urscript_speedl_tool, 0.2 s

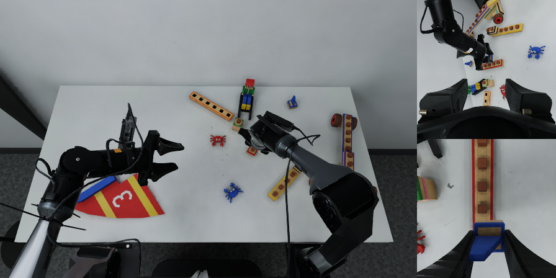R 179 812 360, 13 96 24, 87 1 -50, 31. L -76 602 234, 81 52 29, -29 77 -58, 53. Camera 884, 1 91 42, 100 -1 0

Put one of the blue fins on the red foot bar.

speedl(in_tool([-0.010, -0.015, 0.032, 0.00, -0.01, 0.03]), a=5) # right
rq_move(213) # right
speedl(in_tool([0.000, 0.000, 0.000, 0.00, 0.00, 0.00]), a=5) # left
rq_move(122) # left
